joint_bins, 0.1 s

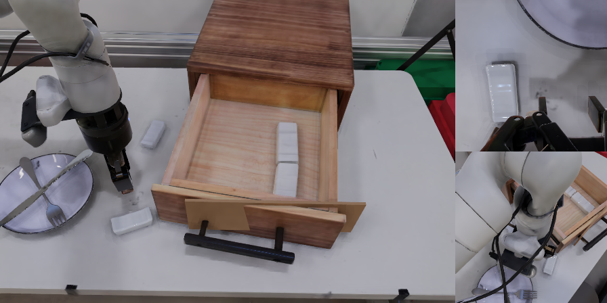R joints 36 47 177 -110 114 98 22, 391 132 48, 0 0 -100, 70 72 0, 48. Camera 111 -216 607, 58 27 -77, 43 -90 0

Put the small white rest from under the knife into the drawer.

129 130 128 121 130 125 138 140
